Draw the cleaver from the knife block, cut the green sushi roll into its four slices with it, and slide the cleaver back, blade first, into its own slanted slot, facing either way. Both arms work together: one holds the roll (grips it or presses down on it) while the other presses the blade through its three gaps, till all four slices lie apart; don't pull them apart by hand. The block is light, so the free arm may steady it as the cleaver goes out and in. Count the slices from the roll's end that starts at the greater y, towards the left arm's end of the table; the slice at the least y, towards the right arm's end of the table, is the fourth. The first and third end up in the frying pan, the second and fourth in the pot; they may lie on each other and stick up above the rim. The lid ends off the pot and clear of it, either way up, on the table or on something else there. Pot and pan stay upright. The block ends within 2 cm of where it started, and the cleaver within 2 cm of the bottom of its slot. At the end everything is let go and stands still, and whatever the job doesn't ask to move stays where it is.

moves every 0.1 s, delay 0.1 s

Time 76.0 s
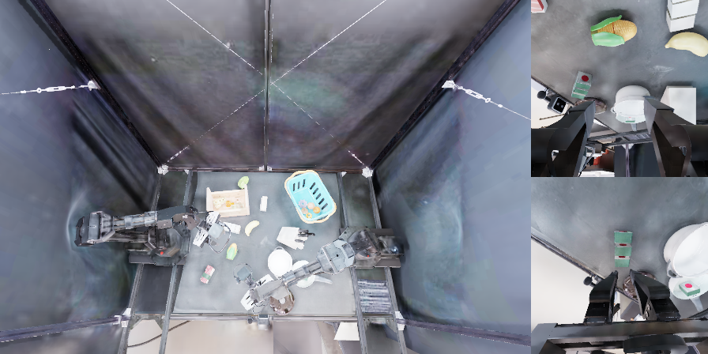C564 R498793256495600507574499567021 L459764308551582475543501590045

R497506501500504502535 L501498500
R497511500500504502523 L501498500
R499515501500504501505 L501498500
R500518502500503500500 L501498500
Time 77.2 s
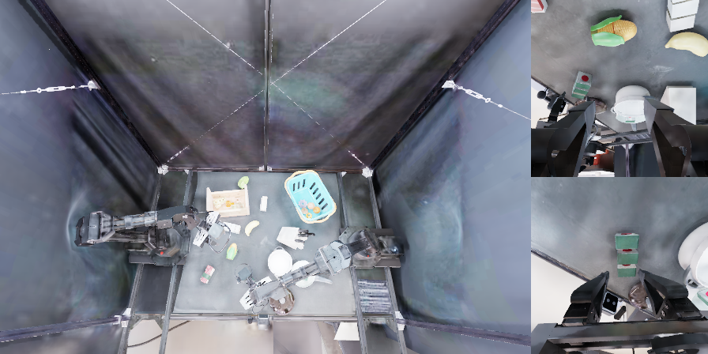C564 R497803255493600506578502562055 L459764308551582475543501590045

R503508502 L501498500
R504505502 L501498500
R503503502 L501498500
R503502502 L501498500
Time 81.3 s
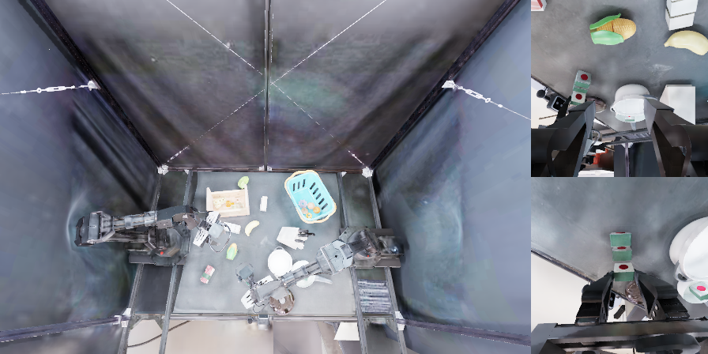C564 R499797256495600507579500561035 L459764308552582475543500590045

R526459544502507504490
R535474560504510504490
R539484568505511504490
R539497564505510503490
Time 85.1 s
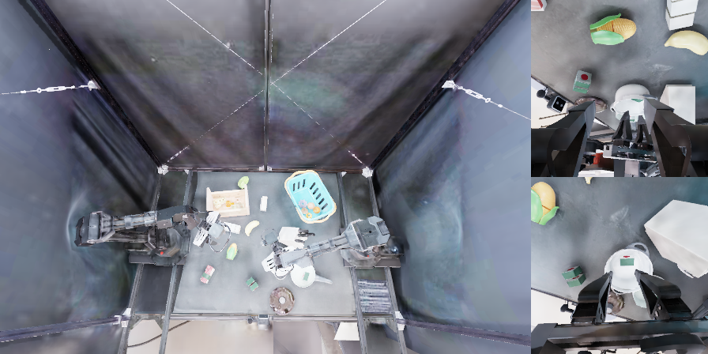C564 R517788288491598516589501546041 L459764308552582475543500590045

R451486441495488497500
R450496440494488498500
R450501442494488498500
R464513458496491499500
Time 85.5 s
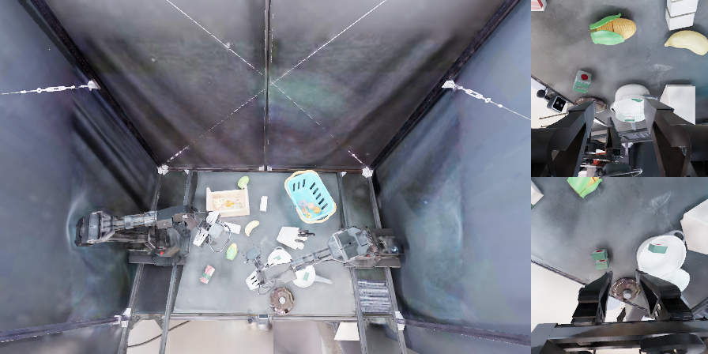C564 R499786268495599510581499558041 L459764308552582475543500590045

R476523473497495499500
R488514485498497501500
R492502492498498502500
R494492494498499503500
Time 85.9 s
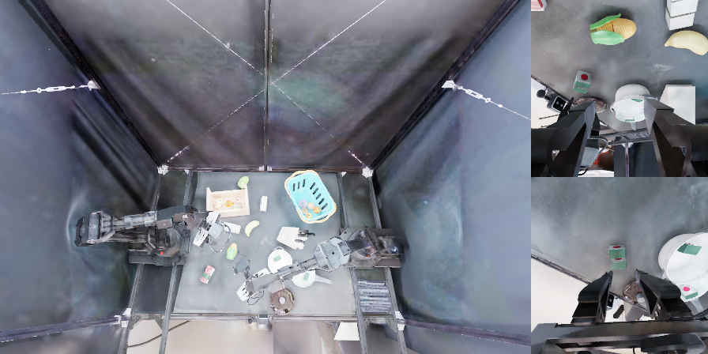C564 R495794263497600508579497561041 L459764308552582475543500590045

R495490494498499503500
R496490495498499502500
R496490495498499502500
R496491496
R496491496
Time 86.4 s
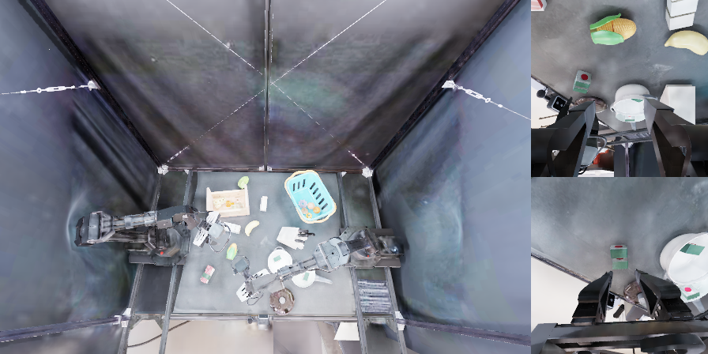C564 R495794262497600508579498561041 L459764308552582475543500590045

R496491496
R497492497
R497493497
R498493497
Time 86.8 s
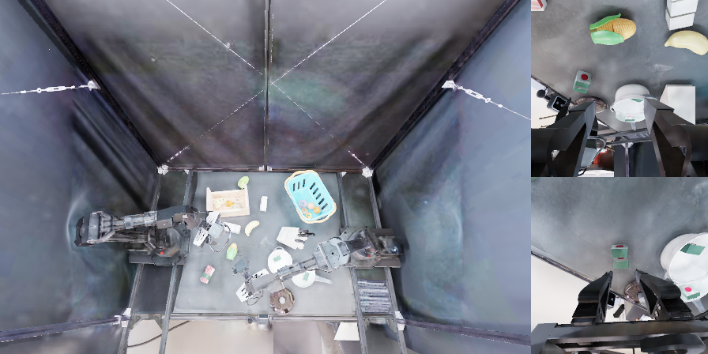C564 R494794262497600507579498561041 L459764308552582475543500590045

R498494497
R498495497
R498494497
R498494497
R498494497
R498494497
R498494498
R498494498
R498495498
R498494498
R498494498
R498494498
R498494498
R497503496500500503517
R495513494500500503517
R497511495500500502511
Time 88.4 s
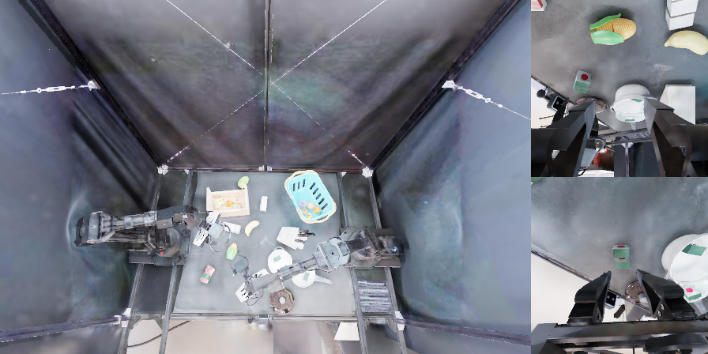C564 R493794262495600507579500561051 L459764308552582475543500590045

R501515496
R503516497
R503516497
R502514498
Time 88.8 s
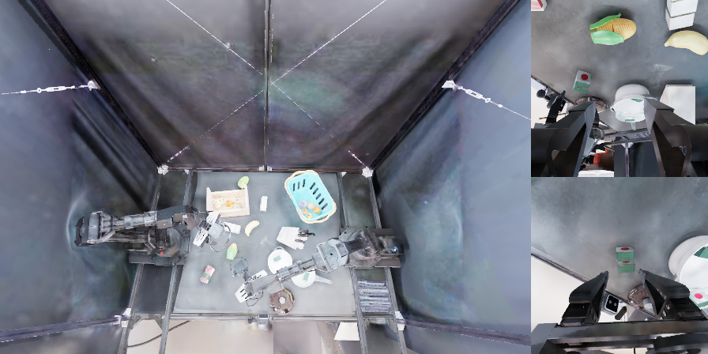C564 R492799261493600506579501561057 L459764308552582475543500590045

R504513498
R504511499
R503510499
R503510499500501499500
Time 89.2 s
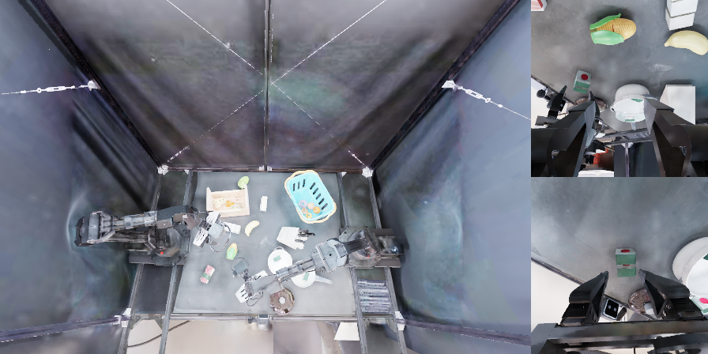C564 R492802261493600506579501561057 L459764308552582475543500590045

R504510500
R504508500
R503506500
R503504499
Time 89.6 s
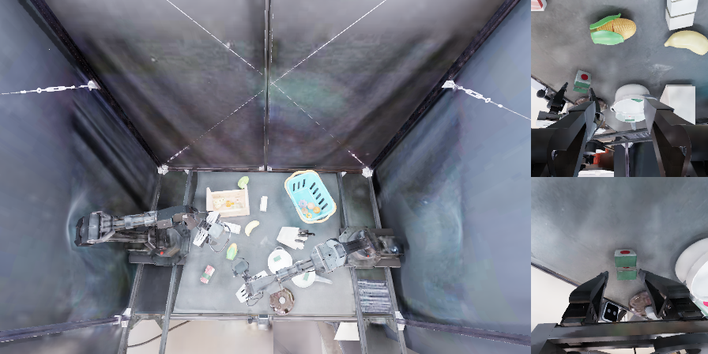C564 R492805261494600506579501561057 L459764308552582475543500590045

R503503500
R502501499
R503501499
R502501499
R502501500
R502501499
R502501499
R502501499
R502501499
R502501500
R503501499
R503501499
R503501499
R503501499
R503501499
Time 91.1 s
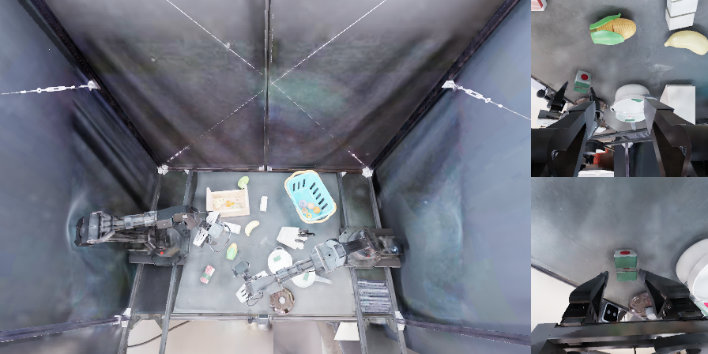C564 R493805261494600507579501561057 L459764308552582475543500590045

R502500499
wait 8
R500498499
R500499500500500500460
R500499499500500500460
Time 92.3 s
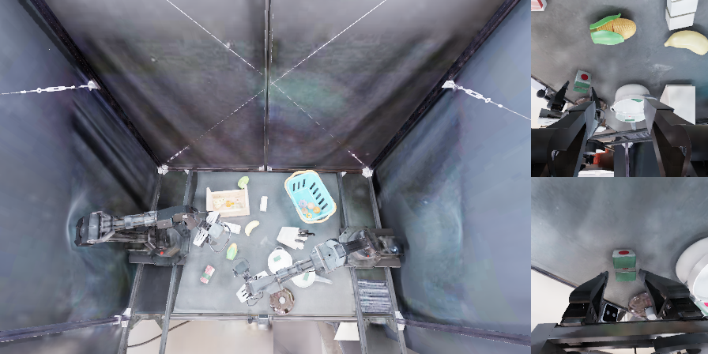C564 R493806261495600507580500561051 L459764308552582475543500590045

R500499500500500500460
R499498500500500500464
R500499499500500500464
R500499499500500500464
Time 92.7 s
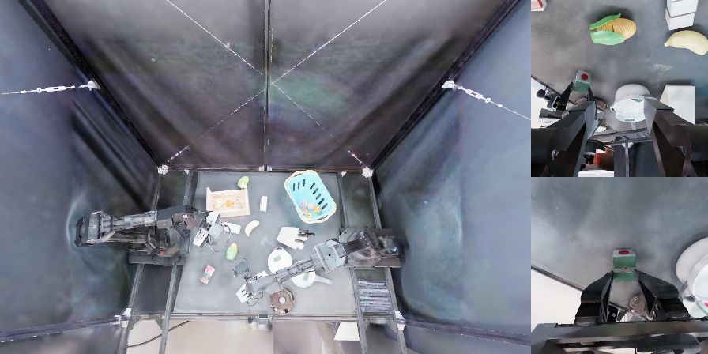C564 R493806261495600507580500560036 L459764308552582475543500590045

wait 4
R498481496500499502490
R498463493499499503490
R499447494499498504490
R502439498499498504490
R521446507500493503490
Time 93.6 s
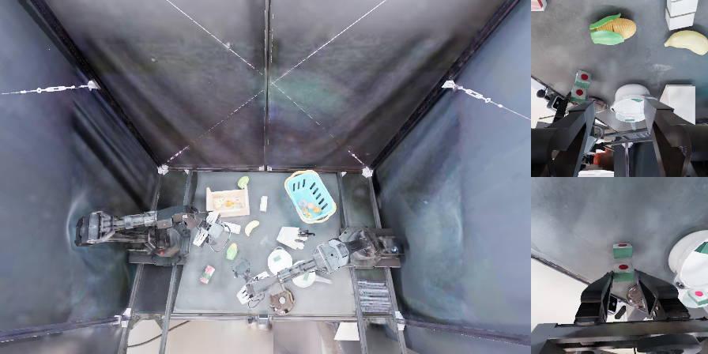C564 R495797260495600507579500561036 L459764308552582475543500590045

R538453514500488503490
R557470520501484503490
R566483523502482503490
R571495524502480503490
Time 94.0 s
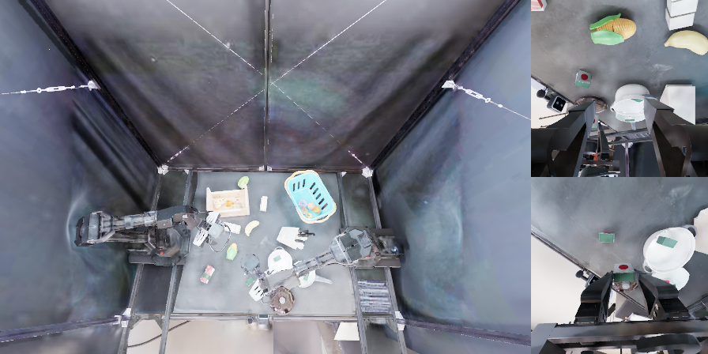C564 R512782266491599506568501574036 L459764308552582475543500590045

R573503525502479502490
R570512524502480502490
R567519523502482502490
R550534517502487500490
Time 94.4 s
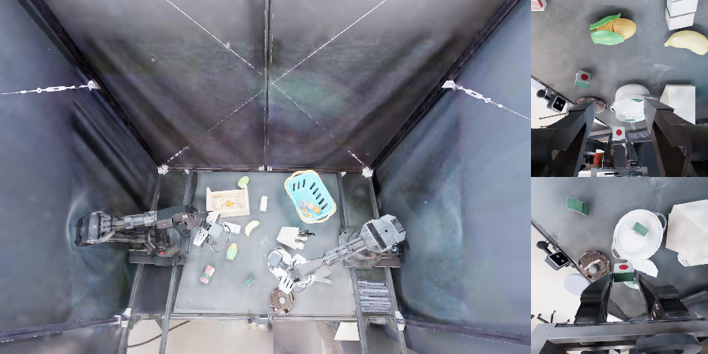C564 R536783274486599505548502587037 L459764308552582475543500590045

R535545512502491498490
R518547508501495498490
R508542504501497498490
R503536503
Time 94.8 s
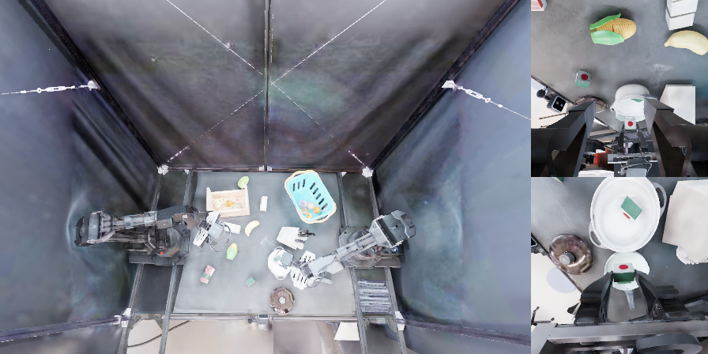C564 R544795277485599505542502591037 L459764308552582475543500590045

R502531503501500498490
R502522503
R503515504
R503510504
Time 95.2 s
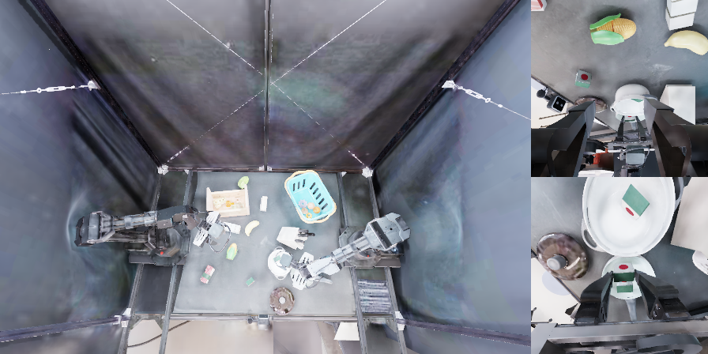C564 R544801277485599504542502591037 L459764308552582475543500590045

R503509504
R502509504
R503508504
R503508504
R502508504
R503508504
R502508504
R503508504
R503508504
R502508503
R503508504
R503508504
R503508504
R502508503
R502508503
R503508504
R503508504
R503508504
R503508504
R503508504
R502508503
R502508503
R503510504
R503512505501500497490
R503513504501500497490
R502512503
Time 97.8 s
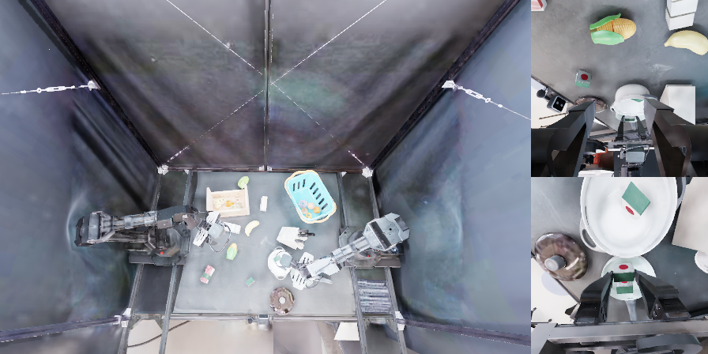C564 R544802277486599504542502591037 L459764308552582475543500590045

R502510503
R502509504
R502508504
R502508504
R502508503
R502508504
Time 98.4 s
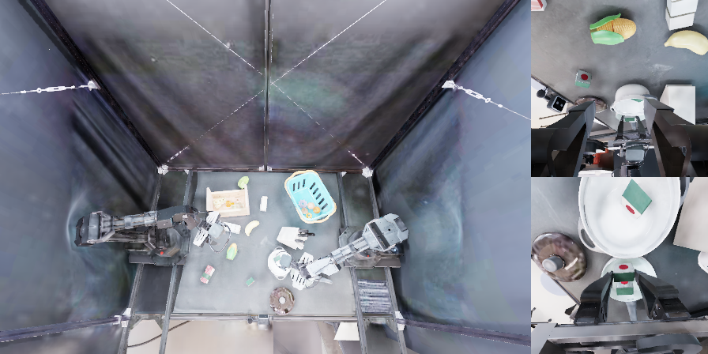C564 R544803277486599505542502591037 L459764308552582475543500590045

R503507504
R503506503
R502505502
R502505503
R502505502
R502505502
R502505503
R502505503
R502505502
R502505502
R502505502
R502505502
R502505502
R503505503
R502505503
R502505502
R502505502
R502505502
R502505503
R502505503501500499514
R502505502501500499506
R502505502
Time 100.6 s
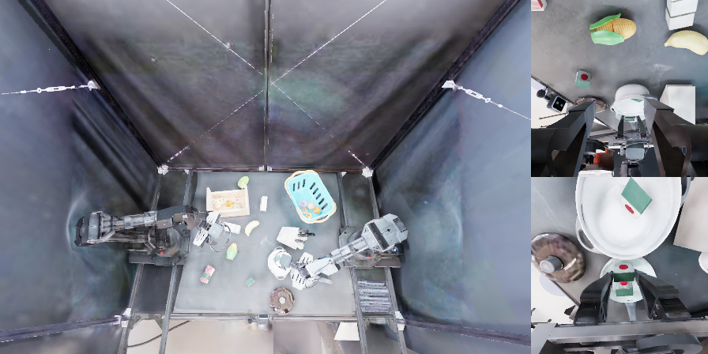C564 R544803277486599505542501591044 L459764308552582475543500590045

R503505502
R502505502
R502505502
R502505502
R500494501
R497484500500500501500
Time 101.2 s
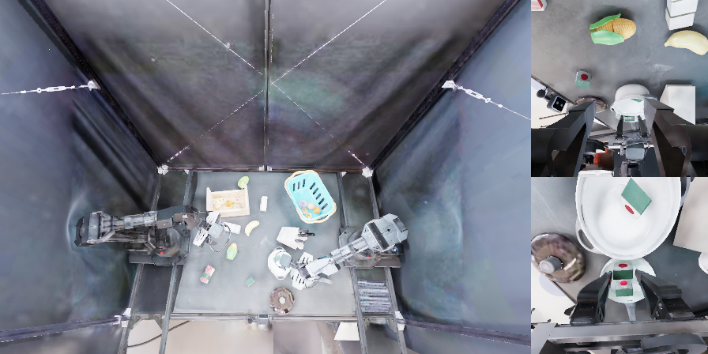C564 R544803277486599505542501591043 L459764308552582475543500590045

R490467498499502501500
R482454496499503501500
R462459493499508500500
R444469491499513499500
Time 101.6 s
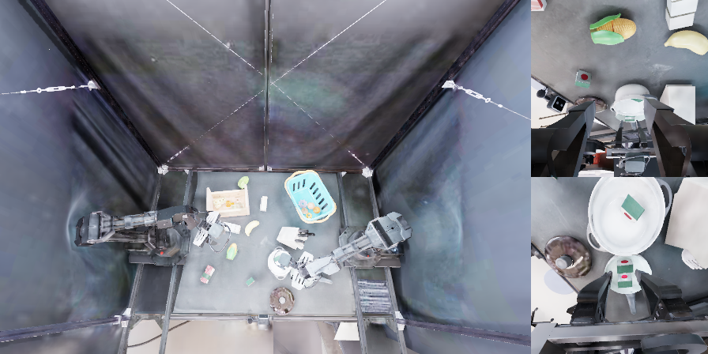C564 R540792276488599506545500589043 L459764308552582475543500590045

R430480490499517499500
R425487489499518498500
R423491488498518499500
R422493489498518499500
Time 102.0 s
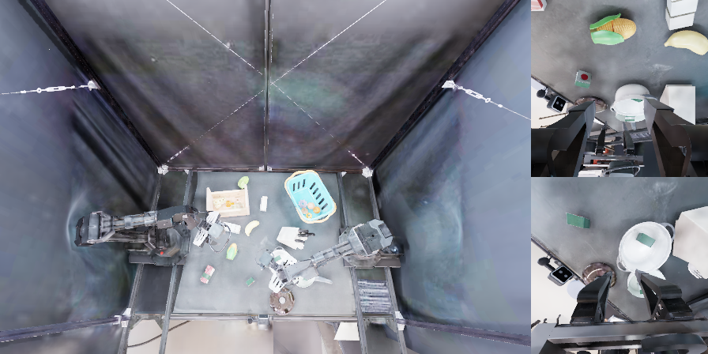C564 R519787272491599507560500580043 L459764308552582475543500590045

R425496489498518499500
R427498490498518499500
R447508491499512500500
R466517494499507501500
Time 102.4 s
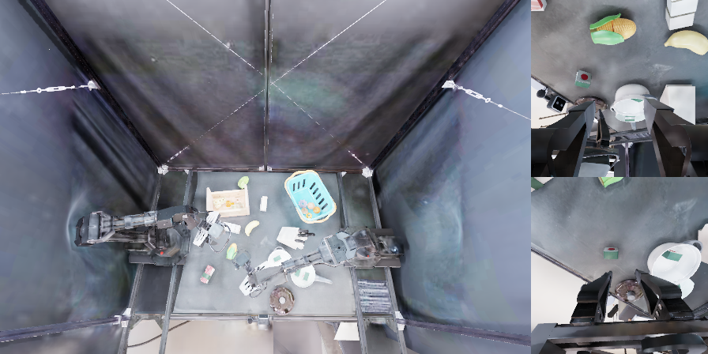C564 R493790268497600508577498564043 L459764308552582475543500590045

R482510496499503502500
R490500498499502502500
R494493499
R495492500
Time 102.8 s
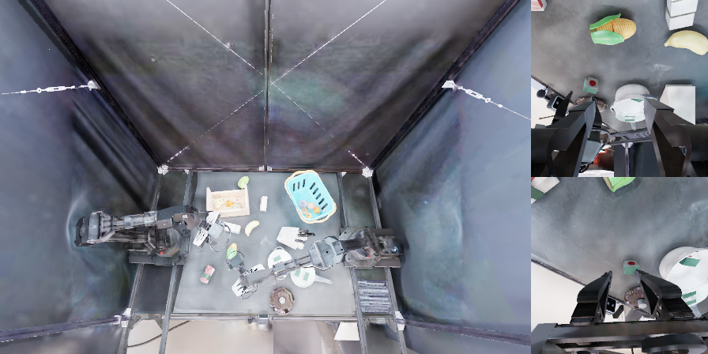C564 R490794267497600507578498562043 L459764308552582475543500590045

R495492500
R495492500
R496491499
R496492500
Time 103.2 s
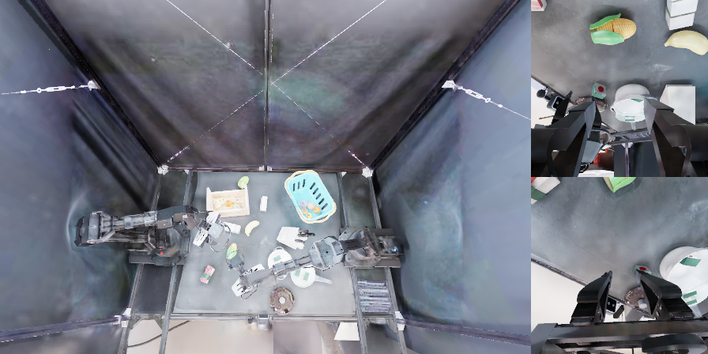C564 R489794267497600507579498562043 L459764308552582475543500590045

R496491500
R496492500
R496492500
R496492500
R496492499
R496492500
R497492499
R496492500
R496492500
R496492500
R496492500
R496492500
R496492500
R496492500
R496491499
R497492499
R496491500
R500487499499486503500
R504482498499473504500
R507480499499465505500
R509480499499464505500
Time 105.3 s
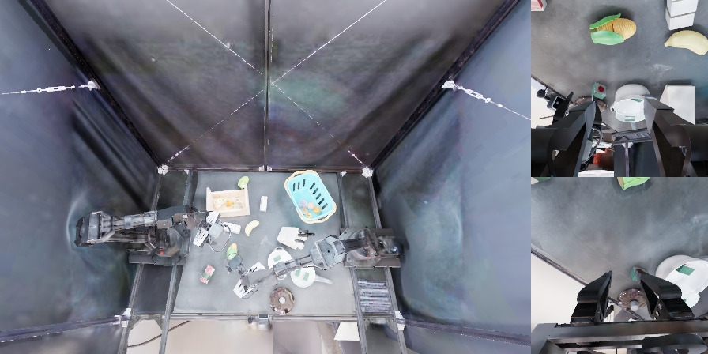C564 R491794267495600506560498580043 L459764308552582475543500590045

R510483500499463504500
R511486501499463504500
R511487501499464504500
R511488501499464504500
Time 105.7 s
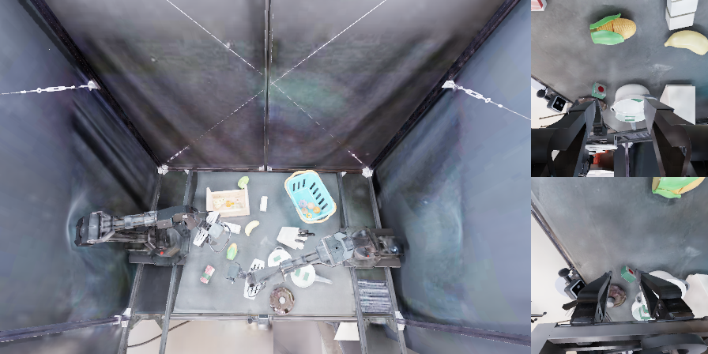C564 R496793268491600502516499599043 L459764308552582475543500590045

R512491501499464503500
R513493501499464503500
R512494500498465503500
R511495501498467503500
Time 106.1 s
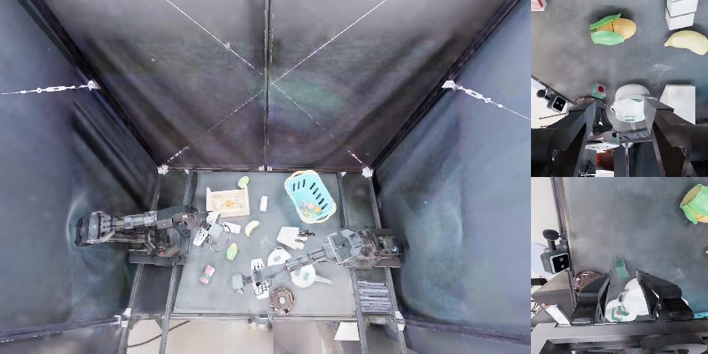C564 R500794268490600499475499597043 L459764308552582475543500590045

R508504502499476501500
R507514502499484500500
R503516500499492500500
R501516500499497501500
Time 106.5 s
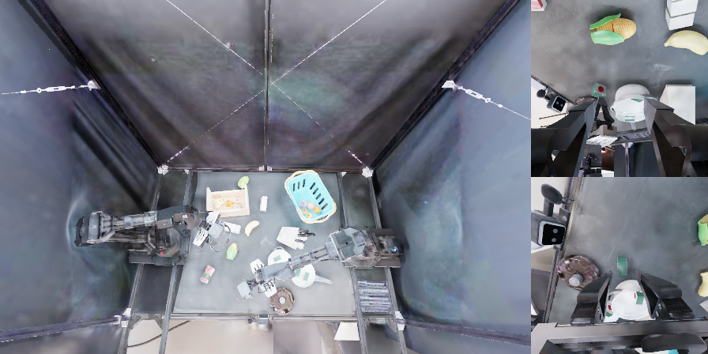C564 R504798269491600495447499585043 L459764308552582475543500590045

R501520500499500500500
R503524500500500499500
R503517500
R501507499
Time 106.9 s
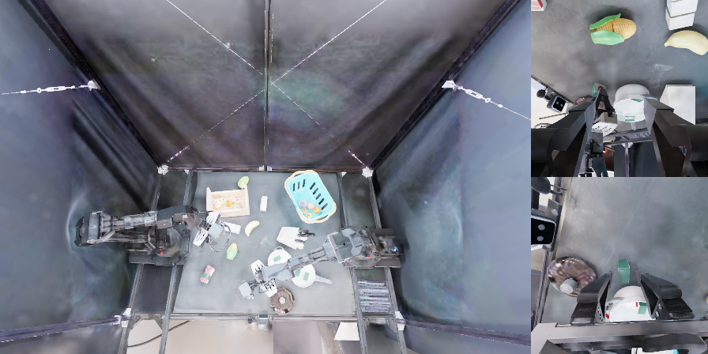C564 R505805269492600496447500585043 L459764308552582475543500590045

hold
hold
hold
hold
R499499500499500500460
